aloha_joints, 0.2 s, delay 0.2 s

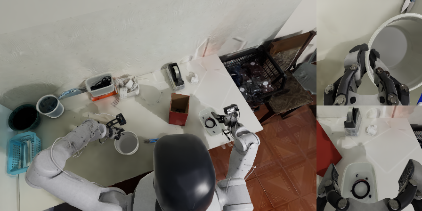R joints -87 -76 122 -127 -50 -28 60, 455 -352 188, 93 24 -28, 26 -97 1, 120. L joints 130 40 -102 -103 -2 -33 -11, 392 259 66, 12 -50 -86, -86 -48 16, 2. Camera 42 48 1188, 42 -3 -91, -9 -100 -1
[2.271, 0.700, -1.786, -1.791, -0.034, -0.568, -0.184, 0.02, -1.516, -1.329, 2.127, -2.216, -0.866, -0.480, 1.043, 1.00]

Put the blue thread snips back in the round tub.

[2.177, 0.683, -1.753, -1.811, -0.064, -0.610, -0.232, 0.31, -1.516, -1.329, 2.127, -2.216, -0.866, -0.480, 1.043, 1.00]
